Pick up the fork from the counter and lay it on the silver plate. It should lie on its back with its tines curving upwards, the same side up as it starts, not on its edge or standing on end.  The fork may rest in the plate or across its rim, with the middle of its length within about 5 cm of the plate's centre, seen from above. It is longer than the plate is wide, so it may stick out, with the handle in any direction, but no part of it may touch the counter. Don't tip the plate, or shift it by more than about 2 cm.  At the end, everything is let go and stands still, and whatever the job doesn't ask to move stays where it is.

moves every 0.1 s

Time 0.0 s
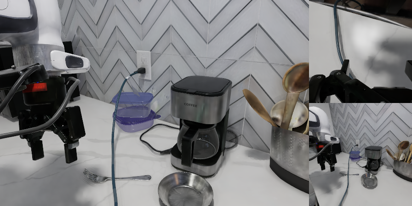C520 R450564336507595470409518538084e382475257

R508504509501507500492
R515508518503515501492
R523512526504522501486
R529516532505526502493
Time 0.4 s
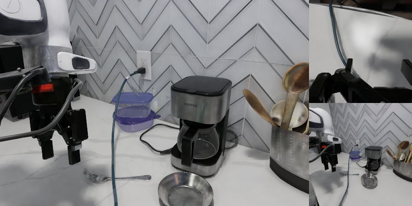C520 R453566339504596472415518550071e385475260

R532517535505527502486
R533517536505528502492
R532516537505528502486
R532515537505528502492
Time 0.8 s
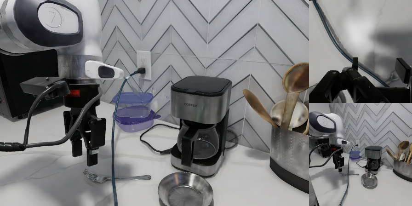C520 R460570347496597476429514569058e392477269

R532514537505528502486
R532514537505528502492
R531515536505528502486
R531516536505528501492
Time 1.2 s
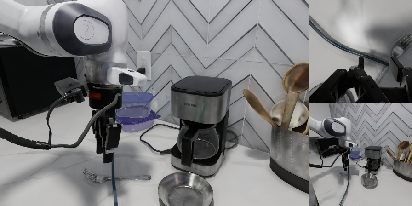C520 R469575358489598484452509587039e401481279

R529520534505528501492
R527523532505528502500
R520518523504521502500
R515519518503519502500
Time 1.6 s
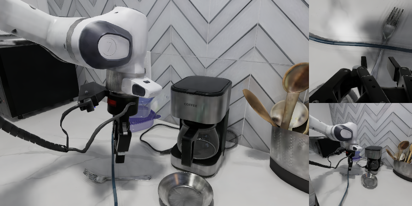C520 R476582366485598491474505596034e407486286

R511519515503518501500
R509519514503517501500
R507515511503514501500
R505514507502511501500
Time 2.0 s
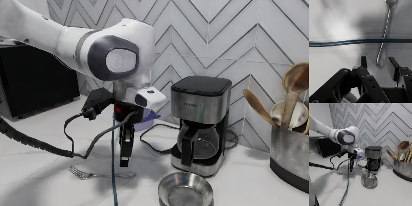C520 R478587370484599496488502599034e409488288

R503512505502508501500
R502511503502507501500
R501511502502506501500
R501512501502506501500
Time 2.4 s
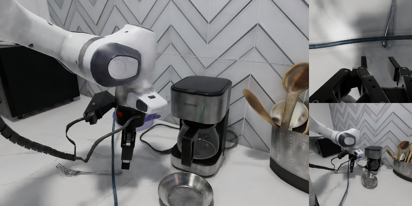C520 R479590371483599497492501600034e410489289

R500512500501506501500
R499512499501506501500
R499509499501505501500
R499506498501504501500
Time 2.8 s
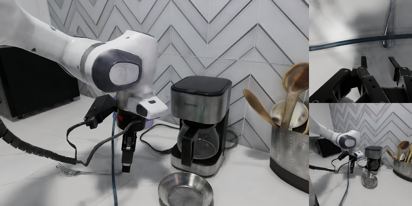C520 R479593371483599498495501600034e411489290

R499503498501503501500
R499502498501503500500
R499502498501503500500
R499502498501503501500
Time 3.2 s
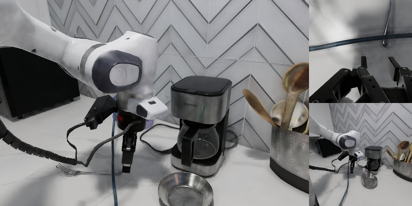C520 R479593372483599498496501600034e411489290

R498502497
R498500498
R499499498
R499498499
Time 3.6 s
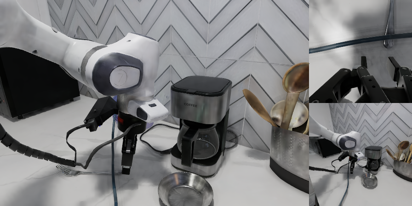C520 R479594371482598499498501600034e411489290

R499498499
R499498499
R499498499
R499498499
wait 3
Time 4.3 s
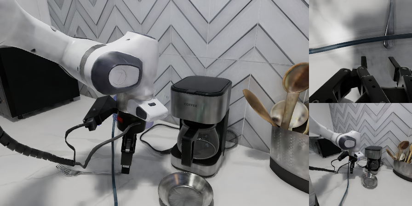C520 R479593371482598499498500600034e411489289

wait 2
R496486503
R492472506500500499500
R479467509500499497500
R466467511499499495500
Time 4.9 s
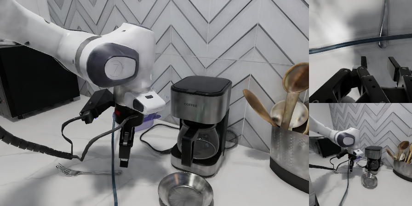C520 R477587373484599502498498600034e408487288

R459473509498499494500
R453486505497499493500
R453496503497499492500
R456503502498499491500
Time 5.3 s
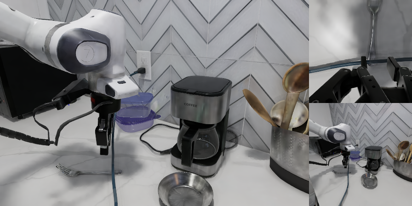C520 R463582377488599501498498600034e401483283

R462514501498499491500
R470521500498499491500
R477523499498499492500
R484522499498499493500
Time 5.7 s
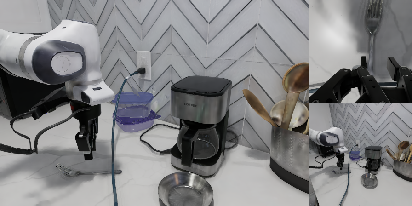C520 R452588378495600501498499600034e397481281

R490515499499499494500
R495512499499499495500
R498509499499499496500
R500508500499499496500
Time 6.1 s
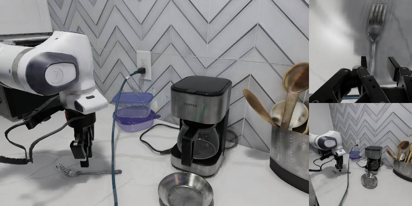C520 R450593377497600501498499600034e396481281

R501508501499499496500
R500508502499498497500
R500509502499498497500
R500509503499498497500
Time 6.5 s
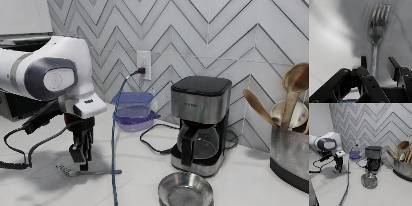C520 R449595377497600501498499600034e396481281

R501508503499498497500
R502505504499498497500
R502503504498499497500
R503502504498499497500
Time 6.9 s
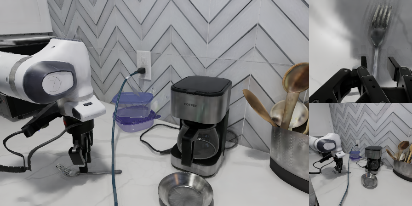C520 R449596376498600501498499600034e396481281

R503502505498499497500
R502502505
R503502505
R503501504
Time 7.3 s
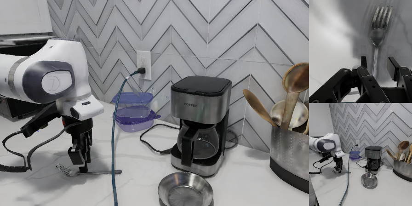C520 R448596377500600500497500600034e396481281

R503500504
R503500503
R502500501
hold
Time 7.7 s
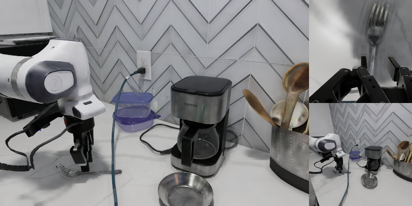C520 R449597378500600500497500600034e396481283

hold
R500499498
R500499498
R500499498
R500499498
R500499498
R500499498
R499499498
R499499498
R499499498
R499499499
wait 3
R499501500
R499503500
R499506500
R499508500
R499510500
R499512500
R499514500
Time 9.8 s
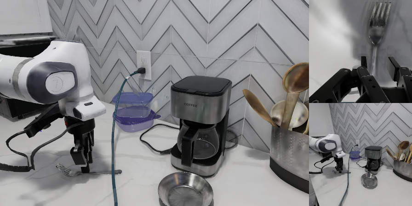C520 R449597378500600499497501600034e396482283

R499515501
R500515501
R500515502
R500515503
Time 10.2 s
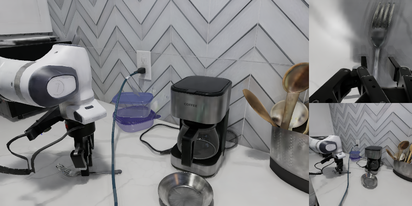C520 R449600377499600498497502600034e397482284

R501515503
R501515503
R501515503
R501515503
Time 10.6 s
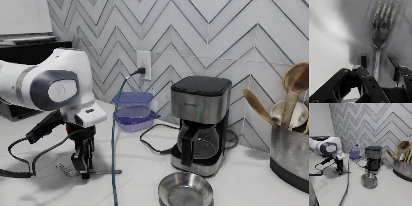C520 R449602377499600497497503600034e397483285

R501515503
R500516503
R500518503
R500520502
R500500500500500500500
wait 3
R500503500500500500492
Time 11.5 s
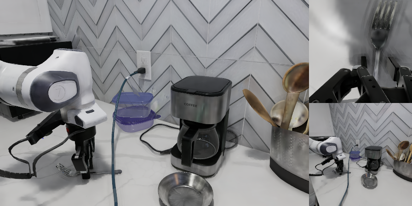C520 R449602377499600498497502600034e398483285

R500506500500500500492
R500506500500500500469
R500507500500500500475
R499507500500500500478
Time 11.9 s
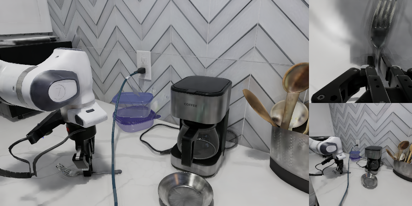C520 R449602377500600498497502600013e398483285

R499508500500500500487
R499508500500500500494
R499508500500500500494
R499508500500500500494
R499508500
R499508500
R499508500
R499508500
R489501496501507500494
R479494493502514499494
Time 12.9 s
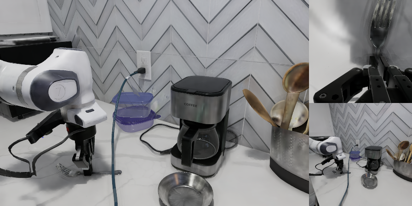C520 R449602377500600498501502600007e397482285

R469491488502521499494
R461488485502524499494
R468475483503526499494
R478462484504527498494
